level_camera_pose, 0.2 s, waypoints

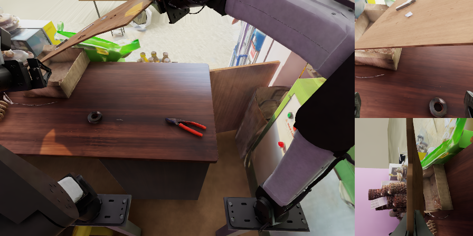R -65 165 523, -65 31 69, 34 94 -10, 4. L -396 284 377, -10 51 85, 99 -1 12, 97. Camera 543, -1 79 62, 100 1 0
R484541381435531569534594490004 L401571344490551585599499512097

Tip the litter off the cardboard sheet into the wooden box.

R480540383439538570542590487000 L401571344490551585599499512098
